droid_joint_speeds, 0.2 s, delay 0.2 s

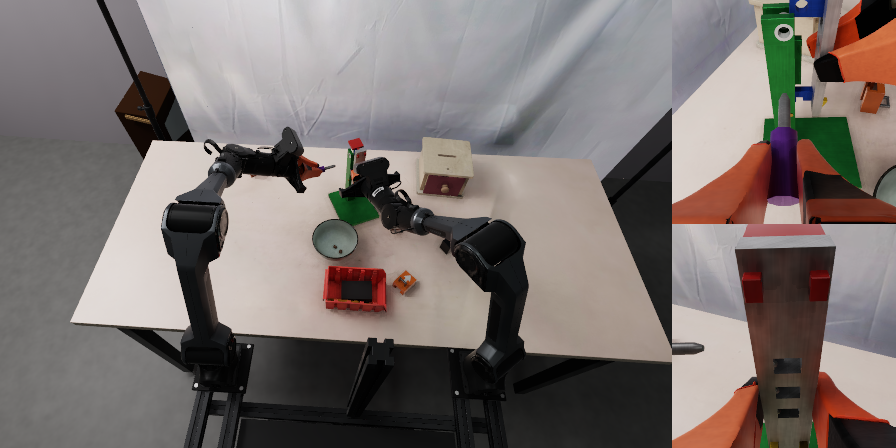R joints 36 114 -66 27 -25 -21, 473 -14 178, 86 36 -35, 39 -92 0, 28. L joints -3 117 -83 -72 58 107, 466 105 192, 34 -81 -49, -92 -39 0, 15. Camera -193 48 943, 54 0 -84, 2 -100 2

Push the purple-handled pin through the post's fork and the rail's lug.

[-0.01, 0.04, -0.15, 0.19, 0.19, -0.23, 1.00, -0.11, 0.04, -0.24, 0.09, -0.02, -0.27, 1.00]
